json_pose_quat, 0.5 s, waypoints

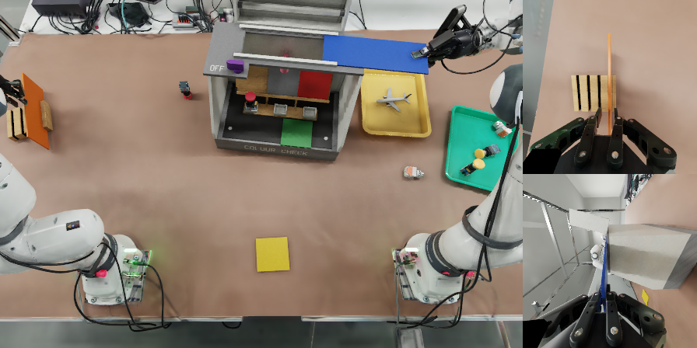R 524 -427 362, -30 95 -1, 1 -1 -100, 6. L 530 914 143, 1 1 -100, 33 -94 0, 26. Camera -88 16 1042, 35 1 -94, 0 -100 -1
{"right": {"position": [0.524, -0.427, 0.362], "rotation": [0.695, -0.702, -0.110, 0.106], "gripper": 0.006}, "left": {"position": [0.530, 0.914, 0.143], "rotation": [0.003, -0.986, -0.169, -0.003], "gripper": 0.026}}

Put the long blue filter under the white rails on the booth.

{"right": {"position": [0.523, -0.380, 0.361], "rotation": [0.693, -0.705, -0.109, 0.104], "gripper": 0.000}}
